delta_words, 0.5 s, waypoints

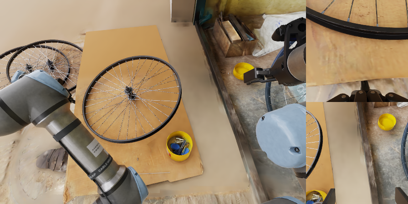R 304 425 357, 3 88 48, 100 -2 -4, 88. L -522 882 628, 57 82 6, 11 0 -99, 1. Camera 871, -4 82 57, 100 5 0

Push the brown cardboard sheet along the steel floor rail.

L right 8 up 4 away 2 tipaway 0 close 1
